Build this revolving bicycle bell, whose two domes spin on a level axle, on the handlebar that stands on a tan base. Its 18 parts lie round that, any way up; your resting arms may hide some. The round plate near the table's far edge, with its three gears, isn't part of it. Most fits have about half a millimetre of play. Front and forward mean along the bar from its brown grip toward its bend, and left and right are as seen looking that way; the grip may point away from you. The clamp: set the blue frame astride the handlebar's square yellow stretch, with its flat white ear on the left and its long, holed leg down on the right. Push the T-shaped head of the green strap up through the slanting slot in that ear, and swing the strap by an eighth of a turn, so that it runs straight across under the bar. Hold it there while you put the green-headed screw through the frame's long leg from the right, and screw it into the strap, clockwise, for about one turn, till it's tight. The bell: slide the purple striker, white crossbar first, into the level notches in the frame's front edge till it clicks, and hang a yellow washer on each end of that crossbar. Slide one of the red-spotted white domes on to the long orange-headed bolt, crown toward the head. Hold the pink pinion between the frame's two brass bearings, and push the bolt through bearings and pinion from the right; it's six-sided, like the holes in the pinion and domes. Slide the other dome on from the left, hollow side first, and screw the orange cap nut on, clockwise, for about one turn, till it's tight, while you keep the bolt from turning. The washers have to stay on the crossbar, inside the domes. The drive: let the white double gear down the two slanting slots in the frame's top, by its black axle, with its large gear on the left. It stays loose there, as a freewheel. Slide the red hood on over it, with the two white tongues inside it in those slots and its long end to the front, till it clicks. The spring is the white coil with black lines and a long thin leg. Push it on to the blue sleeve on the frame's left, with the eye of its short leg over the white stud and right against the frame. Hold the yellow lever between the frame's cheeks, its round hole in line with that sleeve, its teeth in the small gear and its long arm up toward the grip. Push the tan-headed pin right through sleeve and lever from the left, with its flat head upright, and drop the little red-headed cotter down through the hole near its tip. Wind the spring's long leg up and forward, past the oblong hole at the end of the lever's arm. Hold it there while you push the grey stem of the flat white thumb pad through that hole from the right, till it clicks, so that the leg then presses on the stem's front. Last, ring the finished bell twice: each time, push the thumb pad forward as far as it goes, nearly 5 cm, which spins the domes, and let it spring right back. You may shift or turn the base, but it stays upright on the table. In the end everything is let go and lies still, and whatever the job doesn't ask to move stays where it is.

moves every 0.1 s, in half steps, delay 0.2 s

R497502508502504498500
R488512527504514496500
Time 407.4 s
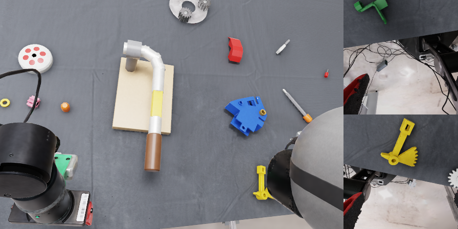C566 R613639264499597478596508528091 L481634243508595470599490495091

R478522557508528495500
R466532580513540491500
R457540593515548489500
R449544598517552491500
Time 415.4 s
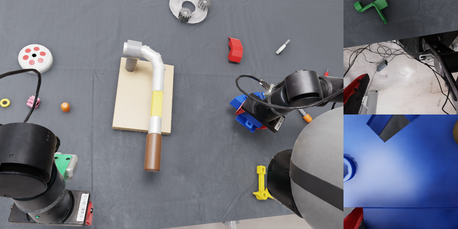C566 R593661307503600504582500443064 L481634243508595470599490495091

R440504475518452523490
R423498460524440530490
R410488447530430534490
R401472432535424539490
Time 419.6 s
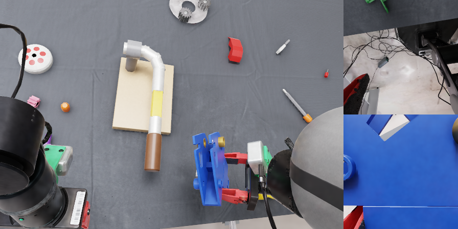C566 R545620264409538514528533590064 L481614243507595470599491495091

L502468504
L502468504
L502474504
L502474502
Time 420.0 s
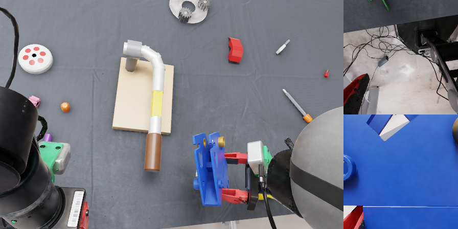C566 R545620264409538514528533590064 L481608243507595470599491495091

L502472500
L502468502
L500468504
L500468502
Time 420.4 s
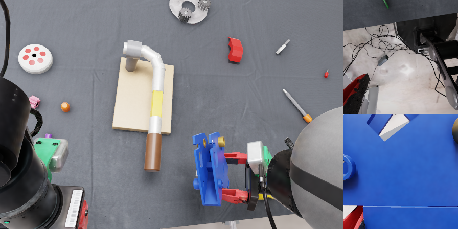C566 R545620264409538514528533590064 L481603243508595470599490495091

L500468502
L500480502
L500480502
L498474500
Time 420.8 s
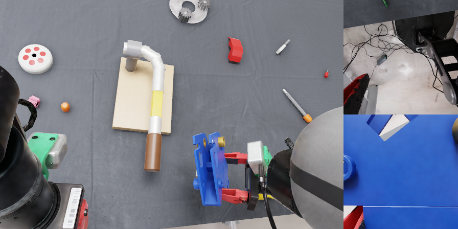C566 R545620264409538514528533590064 L482598243509595470599490496091

L498468502
L500468500
L500478500
L500490502
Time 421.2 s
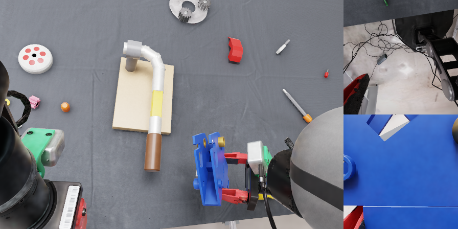C566 R545620264409538514528533590064 L481593243509595470599490496091

hold
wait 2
L511498509498502496500
L547496536493504485500
L595498571488504471500
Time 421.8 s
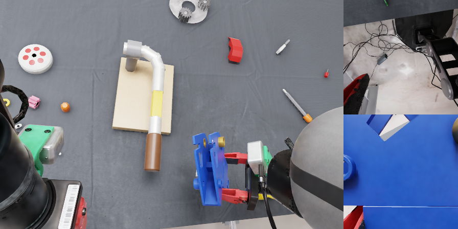C566 R545620264409538514528533590064 L482591244509595470599489495091

L641508601485506461500
L668522615485506455500
L682536610485504455500
L675542595487502459500
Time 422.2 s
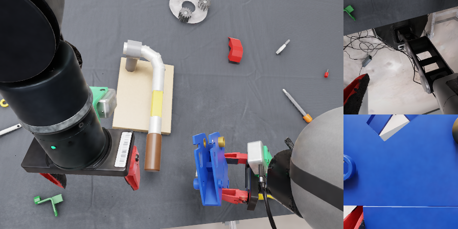C566 R545620264409538514528533590064 L507591262533587462593463494091

L649542569490502467500
L597532539494500479500
L543518513497500492500
L512508505
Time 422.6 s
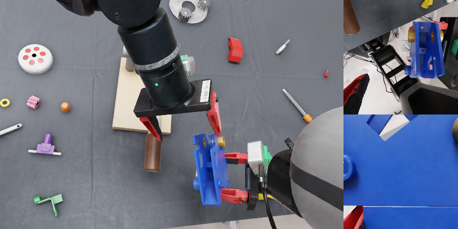C566 R545620264409538514528533590064 L535598277551574456581442497091

L502502504
L502502504
L502502504
L500502504
hold
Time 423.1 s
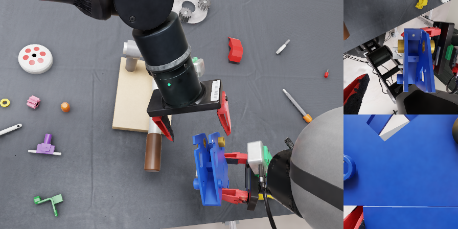C566 R545620264409538514528533590064 L537599277552573456581441498091

hold
hold
L506502496502502500460
L513504493500502502460
L515504491500500502471
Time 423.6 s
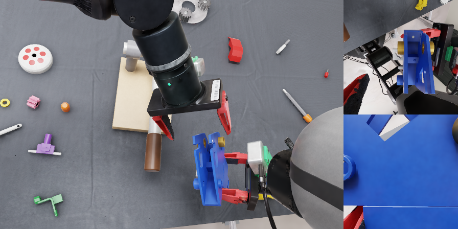C566 R545620264409538514528533590064 L537599278552574457581441497077

L515502491500502500490
L509502493
L507504492
L509506493
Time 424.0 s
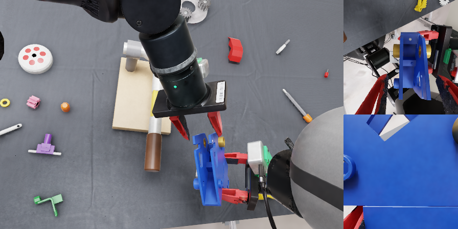C566 R545620264409538514528533590064 L539599277552574457581441497049

L509508491
L509508491
L507506492
L507506492
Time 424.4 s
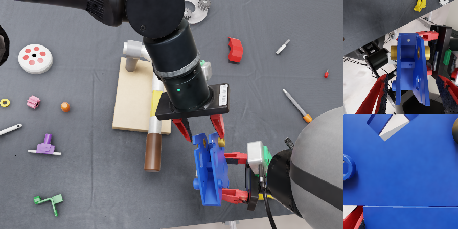C566 R545620264409538514528533590064 L540600276552574457581441497049

L505504492
L505504492
L504504494
L504506494
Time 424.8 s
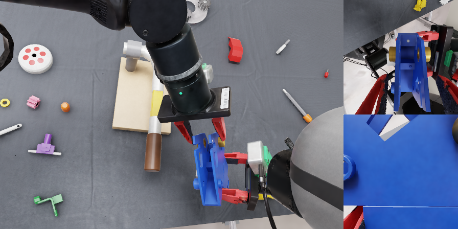C566 R545620264409538514528533590064 L541601276552574457581441497049

L505506492
L505506492
L505504492
L502504494
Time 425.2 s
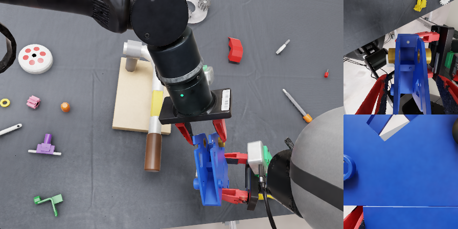C566 R545620264409538514528533590064 L542602275552574457581441497049

L502504494
L504506494
L505506492
L505506492
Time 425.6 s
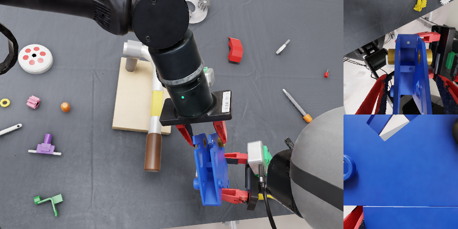C566 R545620264409538514528533590064 L542602275552574457581441497049

L502504494
L502502494
L502502494
L502502496
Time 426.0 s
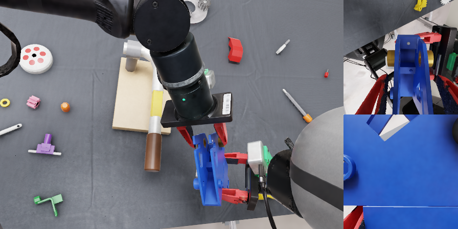C566 R545620264409538514528533590064 L543603274552574457581441497049

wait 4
L498500500
L496502502
L496502502
L494504502
L494504504
L496502504
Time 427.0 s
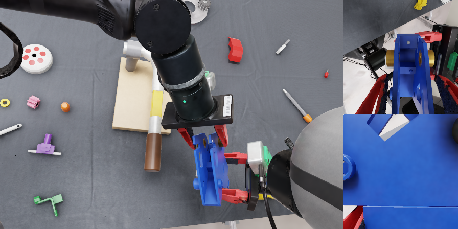C566 R545620264409538514528533590064 L543604274552574456581441497049

L496500504
L498500502
hold
L498500504
L498500504
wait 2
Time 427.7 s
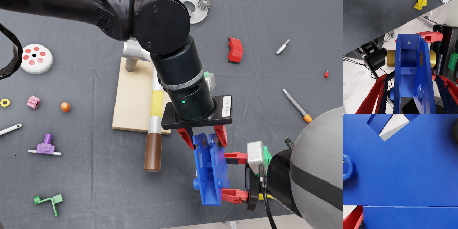C566 R545620264409538514528533590064 L543604274552573456581441497049

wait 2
L498500500500500502460
L500500500500500502460
L500500500500500500466
L502500500500500500470
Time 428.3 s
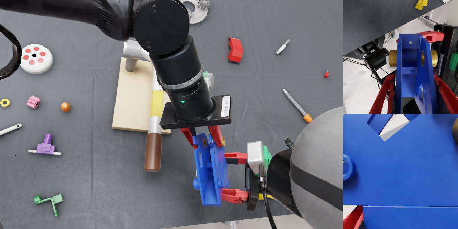C566 R545620264409538514528533590064 L542604274551574456581441496031

L502498500500498500470
L500498500500500500470
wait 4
R500500500500500500514
R500500498500500500510
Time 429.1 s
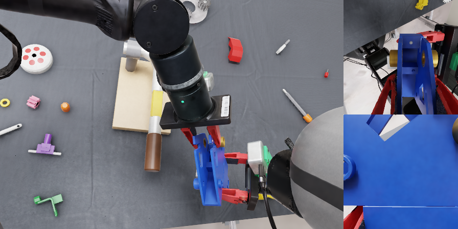C566 R545620264409538514528533590064 L542604274551574456581441496031

R502500498500500500507
R502504500
R508502501
R512498499
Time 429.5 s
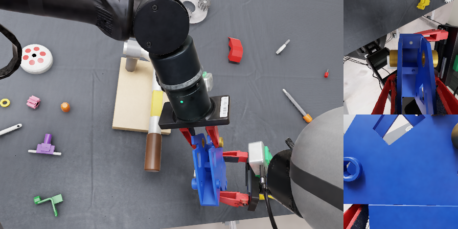C566 R545619264408537514527533590073 L542604274551574456581442496031

R516496499
R516496499
R516498499
R514498499
R512500501
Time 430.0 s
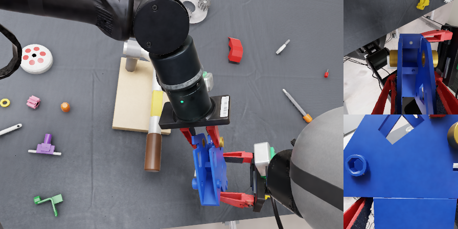C566 R547618264408537514527533591073 L542604274551574456581442496031

R512500501
R512500499
R510500499
R508500499
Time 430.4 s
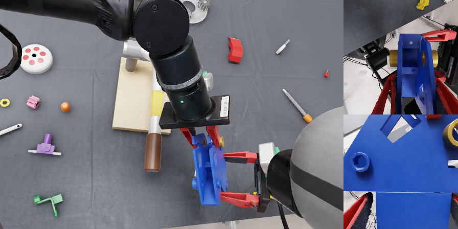C566 R549618263408537514527533591073 L542604274551574456581442496031

R508500499
R508500501
R508500501
R508500501
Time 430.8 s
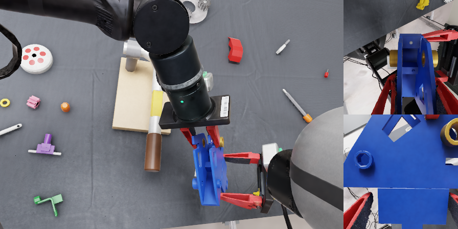C566 R550617263408537514527533590073 L542604274551574456581442496031

R508500499
R508500499
R508500499
R508500501
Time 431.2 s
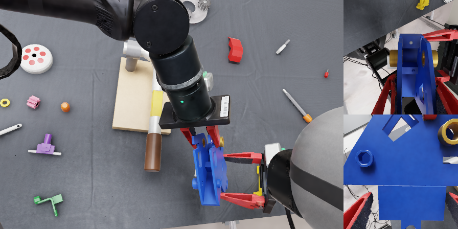C566 R551617263408537514527533590073 L542604274551574456581442496031

R508500501
R508500499
R508500499
R506502500
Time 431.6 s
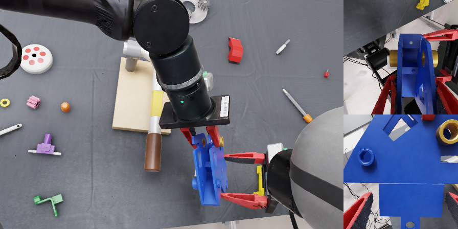C566 R552616263408537514527533591073 L542604274551574456581442496031

R504502500
hold
hold
L497506508504500504490
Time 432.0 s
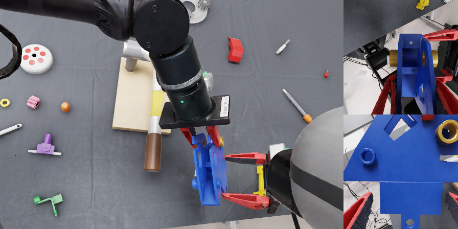C566 R553616263408537514527533591073 L542604274551574456581442496031

L488522531511500517490
L471540564524500534490
L461544593535500545490
L454536613542496551490
L451522623544490553490
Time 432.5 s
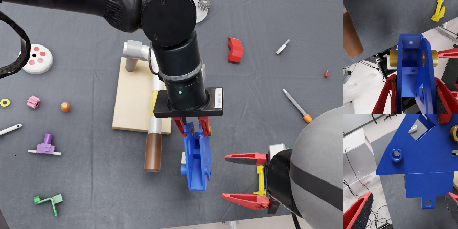C566 R553616263408537514527533590073 L536611285535588467591460491031

L455506615542486549490
L465494596535488539490
L477492560524494526490
L490496529511498513490
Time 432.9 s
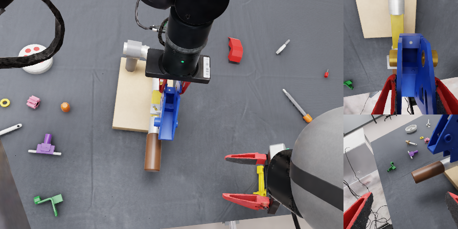C566 R553616263408538514527533590073 L527613307505600495600494494031

L497498510506500504490
L495498508
L496498506
L495498508
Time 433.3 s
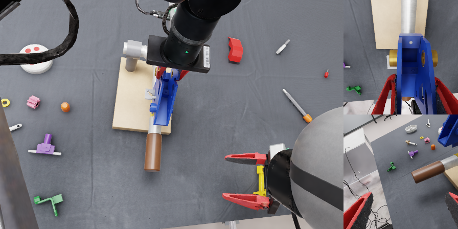C566 R553616263408538514527533590073 L526613310501600498600499495031

L495498508
L496500506
L496500502
hold
hold
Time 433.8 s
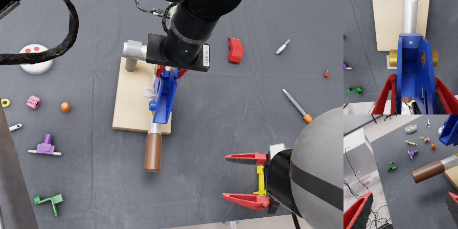C566 R553616263408538514527533590073 L526612311500600500600500495031

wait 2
L502498500
L504498500
L504498500
L506498498
L506496496
L506496496
L504498496
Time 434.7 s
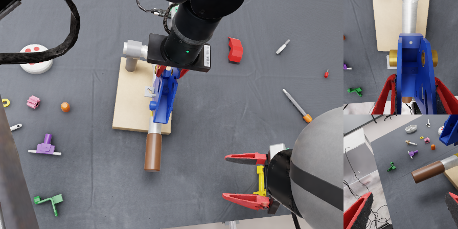C566 R553616263408538514527533590073 L526612311500600501600500495031

L504500498
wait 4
L500506498
L500510498
L500512498
L498514498
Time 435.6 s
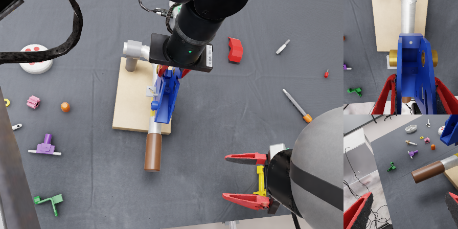C566 R553616263408538514527533590073 L527612311500600501600500495031

L498512500
L498512502
L500510502
L500510500
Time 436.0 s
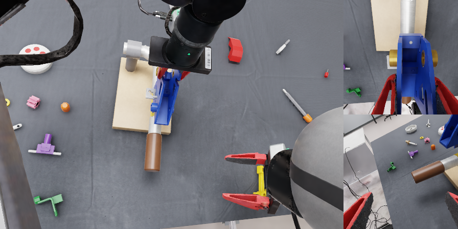C566 R553616263408538514527533590073 L527614310500600500600500495031

L498508500
L498508500
L498510500
L498510500
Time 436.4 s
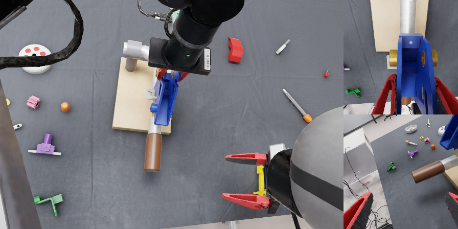C566 R553616263408538514527533590073 L527615310500600500600500495031

L498510500
L498510500
L498510500
L498508500
